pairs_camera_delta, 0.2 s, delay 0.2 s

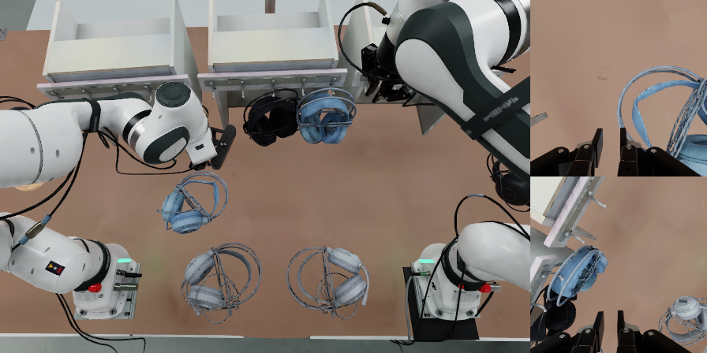R 232 -175 671, -2 32 95, 56 79 -26, 18. L -176 -52 976, 3 34 94, -35 88 -31, 22. Camera 1048, -1 -36 -93

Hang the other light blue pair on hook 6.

R: position x=-2 y=-4 z=+1 rotation rx=+0.4 ry=-0.5 rz=+0.1 grip=-1 | L: position x=-2 y=+11 z=+34 rotation rx=-0.9 ry=+0.5 rz=+4.7 grip=-1
